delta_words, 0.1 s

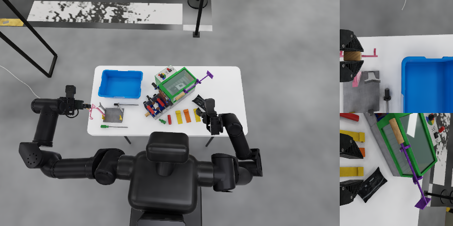R 206 1064 432, -12 76 64, 99 1 17, 41. L -561 1115 475, 2 95 33, 100 0 -4, 16. Camera 1294, 0 93 36, 100 0 0

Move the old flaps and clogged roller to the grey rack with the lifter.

R right 9 down 2 near 8 cw 2 close 1 L close 16
